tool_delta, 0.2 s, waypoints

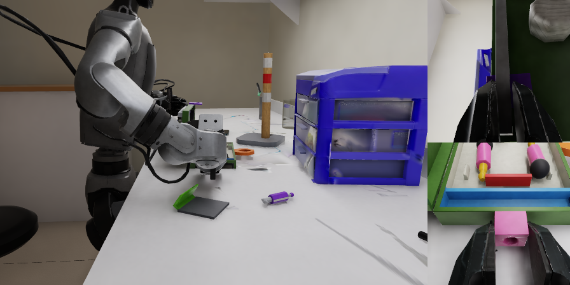R -6 194 667, 2 43 90, 100 1 -3, 22. L -77 87 848, 49 -3 -87, 4 100 -1, 10. Camera 208, 0 21 98, 100 0 0

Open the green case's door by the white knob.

R500501500500500500478 L512505492505501508490
